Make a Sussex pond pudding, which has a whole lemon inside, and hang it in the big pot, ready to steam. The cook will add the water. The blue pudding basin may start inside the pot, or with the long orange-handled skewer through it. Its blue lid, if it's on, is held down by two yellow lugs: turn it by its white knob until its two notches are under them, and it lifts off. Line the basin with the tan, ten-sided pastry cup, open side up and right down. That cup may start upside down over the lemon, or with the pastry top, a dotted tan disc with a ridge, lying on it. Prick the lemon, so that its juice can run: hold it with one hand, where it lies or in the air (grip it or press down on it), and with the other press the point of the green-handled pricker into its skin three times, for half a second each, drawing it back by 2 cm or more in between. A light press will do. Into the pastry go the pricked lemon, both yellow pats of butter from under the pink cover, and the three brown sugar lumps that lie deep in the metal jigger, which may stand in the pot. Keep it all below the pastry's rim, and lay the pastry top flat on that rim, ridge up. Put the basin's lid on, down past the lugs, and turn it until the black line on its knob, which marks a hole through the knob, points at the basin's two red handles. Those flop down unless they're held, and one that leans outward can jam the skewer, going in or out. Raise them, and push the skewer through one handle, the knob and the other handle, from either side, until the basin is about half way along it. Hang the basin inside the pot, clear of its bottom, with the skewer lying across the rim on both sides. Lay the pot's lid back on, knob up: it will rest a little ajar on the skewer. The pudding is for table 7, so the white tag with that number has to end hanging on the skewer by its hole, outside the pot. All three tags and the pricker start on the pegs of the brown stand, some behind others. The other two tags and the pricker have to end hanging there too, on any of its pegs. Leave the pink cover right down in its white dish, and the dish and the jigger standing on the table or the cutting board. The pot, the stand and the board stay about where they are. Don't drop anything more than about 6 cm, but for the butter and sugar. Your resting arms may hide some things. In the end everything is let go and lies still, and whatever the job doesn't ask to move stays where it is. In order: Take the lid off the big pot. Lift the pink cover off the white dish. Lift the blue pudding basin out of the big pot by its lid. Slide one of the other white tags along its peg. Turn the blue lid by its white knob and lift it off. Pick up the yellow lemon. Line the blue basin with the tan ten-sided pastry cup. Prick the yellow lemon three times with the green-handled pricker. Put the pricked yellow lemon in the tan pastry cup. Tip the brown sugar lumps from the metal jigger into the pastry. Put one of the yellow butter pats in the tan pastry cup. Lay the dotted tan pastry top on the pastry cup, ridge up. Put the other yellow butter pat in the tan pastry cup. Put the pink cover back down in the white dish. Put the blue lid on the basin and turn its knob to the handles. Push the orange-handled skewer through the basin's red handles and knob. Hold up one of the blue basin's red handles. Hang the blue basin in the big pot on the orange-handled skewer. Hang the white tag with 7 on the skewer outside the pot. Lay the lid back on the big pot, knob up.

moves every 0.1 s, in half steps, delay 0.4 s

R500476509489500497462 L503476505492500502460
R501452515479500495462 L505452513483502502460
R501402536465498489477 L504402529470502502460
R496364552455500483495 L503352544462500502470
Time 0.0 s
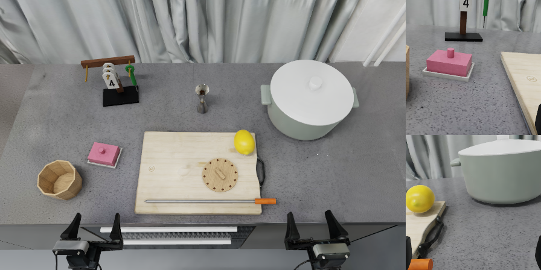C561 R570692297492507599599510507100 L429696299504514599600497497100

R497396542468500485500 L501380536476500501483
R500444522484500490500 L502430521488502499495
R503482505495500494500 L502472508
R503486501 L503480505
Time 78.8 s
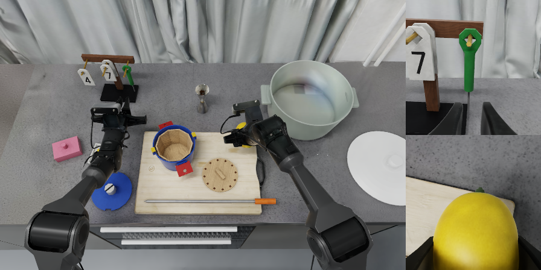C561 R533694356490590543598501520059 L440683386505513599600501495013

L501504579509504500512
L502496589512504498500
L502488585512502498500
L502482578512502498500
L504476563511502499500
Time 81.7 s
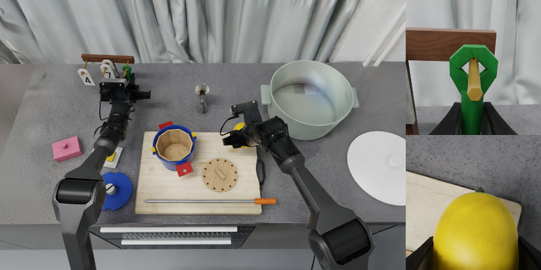C561 R529692354482589543594502533059 L440687413508507599600501492014

R402442459542428521500 L498496474
R411434463550434521490 L496500466
R419430466554440521490 L497504463
R432434473549454520504 L499504467
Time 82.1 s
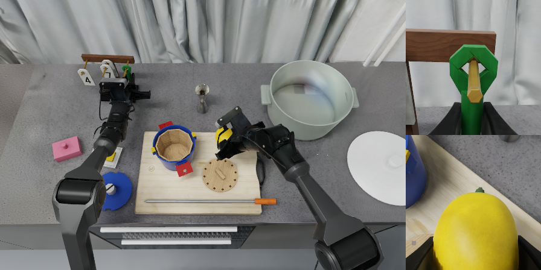C561 R515687348457580542570501571059 L440686413508506599600501492014

R442442476541464519500 L498502470
R457458482528476515490 L499504471
R468470485518484513490 L498504470
R477484490506492512504 L502500465499502498500
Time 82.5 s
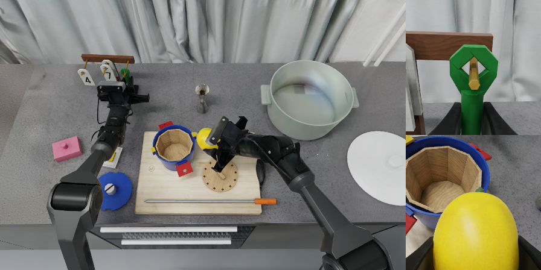C561 R504678344438566543544484589059 L440685408508507599600501492014

R482490491499496512500 L508498460
R482496491494498510490 L527486448491508491500
R484496490492498511490 L547476439484514486500
R485496492492500511504 L576456429472514481500
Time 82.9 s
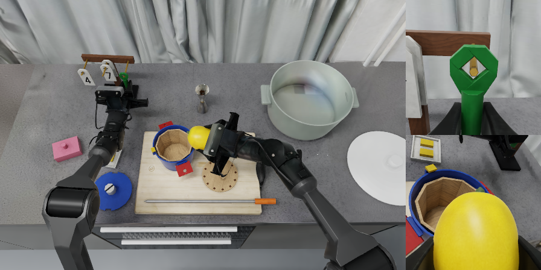C561 R500671342429555544531468589059 L439684403508507599600501492014

R484498490491500509500 L595448423464510478500
R486500491493500508490 L605446420457514473500
R491502496494500505490 L606444422451522467500
R495502498496500502504 L589452433456524467500
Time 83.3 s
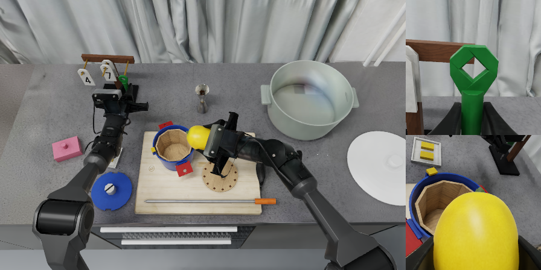C561 R499670342428553544531467589059 L445676393514511598599494487014

L575468449467530472500
R498502501498500501490 L586464448470540468500
L594460446468538469500
R500502500500500500504 L597454440461534468500
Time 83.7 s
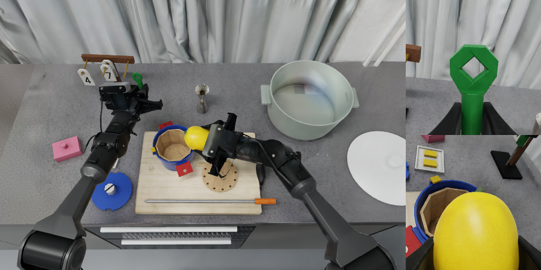C561 R497670341426552543532470590059 L462660380525528593595474483014

L585466447464526474500
R500500500500498500490 L573482455465522480500
L553504472471516488500
R500500500500498500504 L539516484477512491500
